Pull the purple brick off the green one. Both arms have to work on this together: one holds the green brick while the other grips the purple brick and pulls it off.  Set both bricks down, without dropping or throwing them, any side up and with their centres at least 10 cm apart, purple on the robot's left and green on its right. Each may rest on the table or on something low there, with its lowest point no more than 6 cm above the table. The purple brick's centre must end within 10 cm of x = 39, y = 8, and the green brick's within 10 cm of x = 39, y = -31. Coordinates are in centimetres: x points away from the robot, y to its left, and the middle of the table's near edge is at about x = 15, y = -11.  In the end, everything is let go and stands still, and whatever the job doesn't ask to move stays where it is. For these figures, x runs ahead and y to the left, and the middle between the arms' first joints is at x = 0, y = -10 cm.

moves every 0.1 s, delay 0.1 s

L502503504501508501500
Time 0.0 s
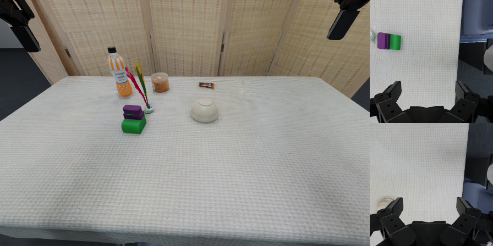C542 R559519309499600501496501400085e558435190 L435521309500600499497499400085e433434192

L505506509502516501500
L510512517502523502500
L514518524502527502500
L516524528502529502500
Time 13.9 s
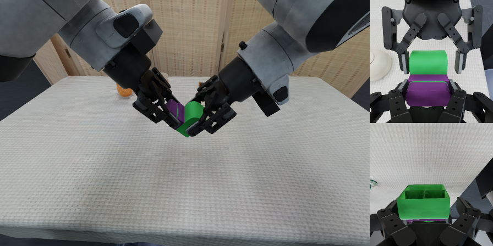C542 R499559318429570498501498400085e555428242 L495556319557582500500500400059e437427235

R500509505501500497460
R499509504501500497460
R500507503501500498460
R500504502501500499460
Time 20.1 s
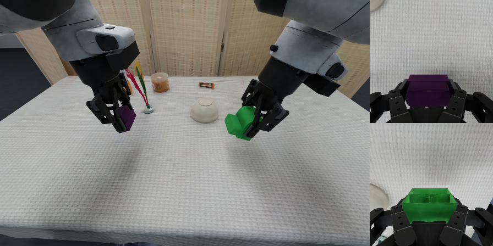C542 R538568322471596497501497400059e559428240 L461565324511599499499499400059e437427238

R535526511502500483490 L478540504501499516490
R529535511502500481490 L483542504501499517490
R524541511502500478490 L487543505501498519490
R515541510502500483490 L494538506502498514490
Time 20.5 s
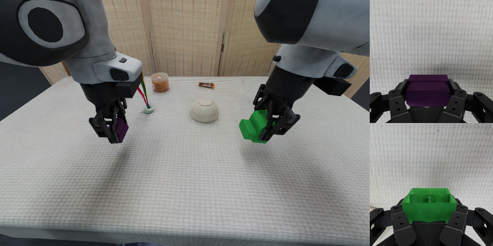C542 R550575323491600498500498400059e557429245 L452577324489599498498498400059e438430250

R507539509502500490490 L499534507502498507490
R501533509502500496490 L502527506501498502490
R499527510 L502521505
R496521511 L501515504
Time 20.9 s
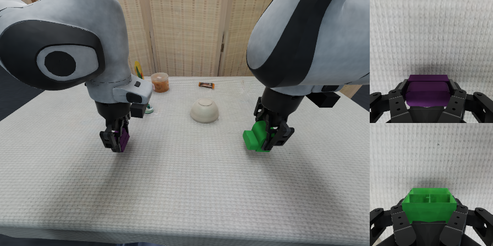C542 R552583323499600498500498400059e555431252 L452585324482598498499498400059e439433259

R495517512 L502511504
R495514513 L502508503
R496512513 L503506503
R497511512 L503505503
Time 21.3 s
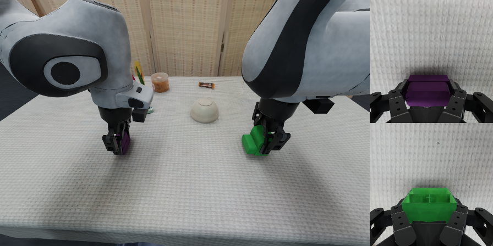C542 R552586323500600498499498400059e553432256 L451589325482598498499498400059e440435262

R497510512 L503504503
R497509512502499500525 L503504502502499499526
R497509512502499500525 L503503502502499499526
R497508512502499500525 L502503502502499499526
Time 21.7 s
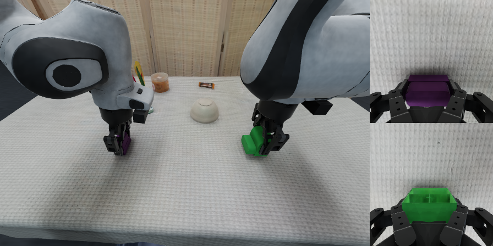C542 R552587323500600498499498400063e553433257 L451589325482598498499498400063e440435263

R497508511502499500519 L502502502502499499519
R497501509502499500511 L504495502502499499510
R498493506 L505487501
R499475503 L507472500
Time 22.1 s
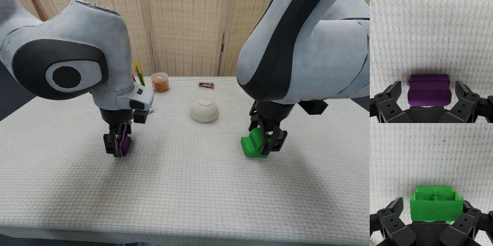C542 R552588325500600499499499400085e553433258 L452590326482598499499499400085e440435263

R499459501 L508456499
R499446498 L509444497
R499438495 L508437495
R499444493 L506445493
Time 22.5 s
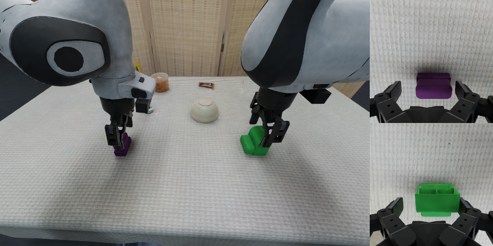C542 R552580328501600500501500400085e554431253 L454582328483599500501500400085e440432257

R499454491 L504455491
R500470489 L501472489
R502483488 L500484487
R503492488 L499492487
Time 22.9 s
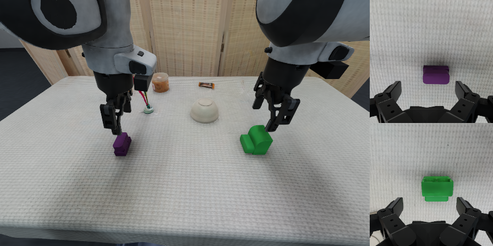C542 R550568329499600502501502400085e559428242 L456569329483598502501502400085e439429247

R504496488 L499496487
R504497488 L499496487
R502496490 L500495488
R500496493 L500495490
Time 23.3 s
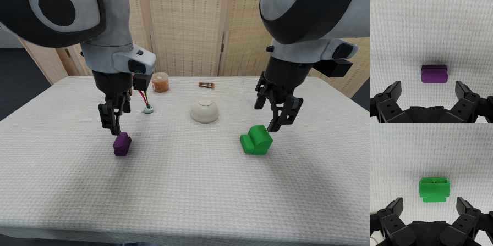C542 R551568327500600500500500400085e559428240 L456570328483598501501501400085e439429246

R499496496 L499494493
R498497498 L499496497
L498498499
hold
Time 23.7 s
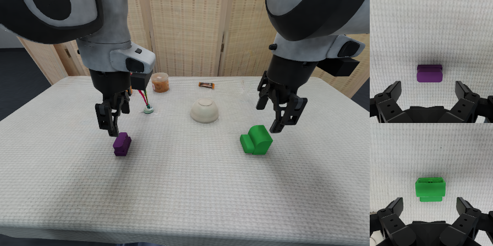C542 R551566325500600500500500400085e560427238 L456568325483599500500500400085e439428243

R500502501
R501502501 L499502501
R501502501 L499502502
R501502502 L499501502
R500502502 L500501502
R500502502 L500501502
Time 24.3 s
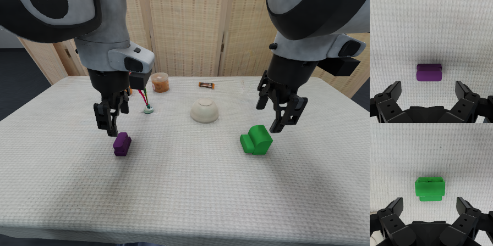C542 R551566325500600500500500400085e560427238 L456568325483599500500500400085e439428242

R500502502 L501501502
R500502502 L501501502
R500502502 L501501501
R500501502 L501501502
R500500503 L501501502
R500499503 L501501502
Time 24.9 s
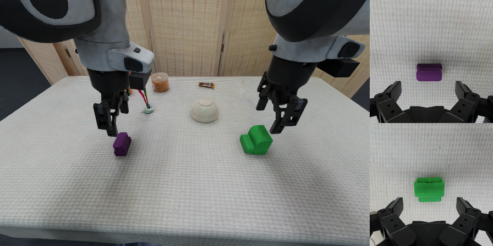C542 R551567325500600500500500400085e560427238 L456568325483599500500500400085e439428243

R500499503 L501501502
R500500502 L501501502
L500501501
L500501501
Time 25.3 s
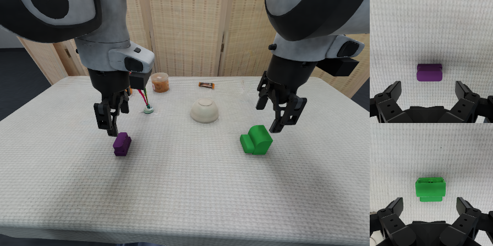C542 R551567326500600500500500400085e560427238 L456568325483599500500500400085e439428243

hold
hold
hold
hold
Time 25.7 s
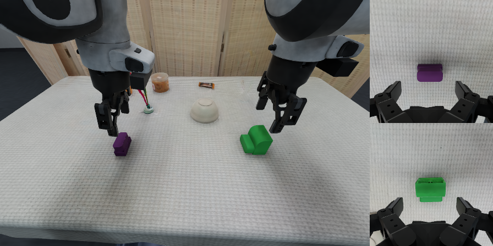C542 R551567326500600500500500400085e560427239 L456568326483599500500500400085e439428243

hold
hold
hold
hold
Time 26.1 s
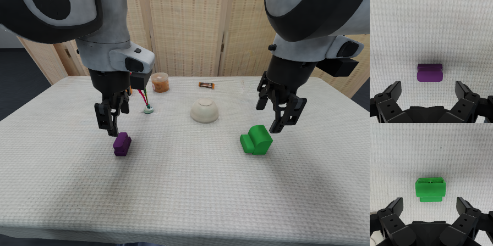C542 R551567326500600500500500400085e560427239 L456568326483599500500500400085e439428243

hold
hold
hold
hold
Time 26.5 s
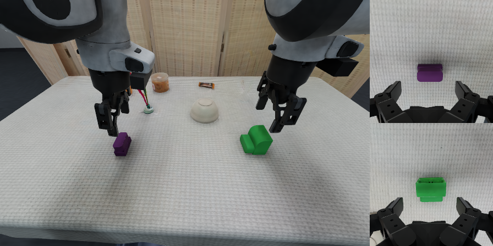C542 R551567326500600500500500400085e560427239 L456568326483599500500500400085e439428243

hold
hold
hold
hold
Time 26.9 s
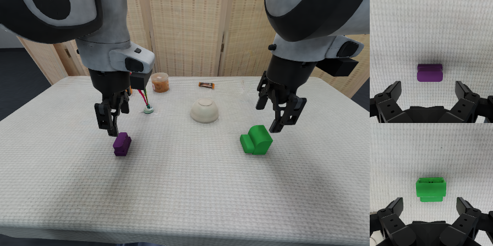C542 R551567326500600500500500400085e560427239 L456568326483599500500500400085e439428243

done
